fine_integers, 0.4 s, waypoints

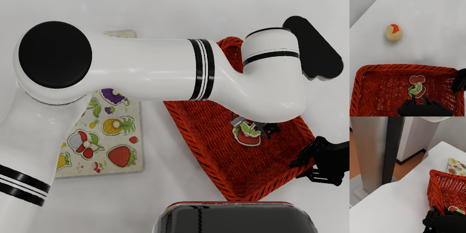R 174 -174 80, -19 72 -67, 81 51 31, 14. L 257 -91 113, -1 -6 -100, -82 -57 4, 20. Camera 139 39 851, 17 2 -99, 1 -100 -2
17374,-17405,7967,-10502,-22352,-8385,1392,25747,-9072,11316,27304,-14326,328,2033

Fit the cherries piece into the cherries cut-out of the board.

17370,-17428,7941,-10489,-22373,-8395,1022,25772,-11566,7905,27123,-14553,660,2024
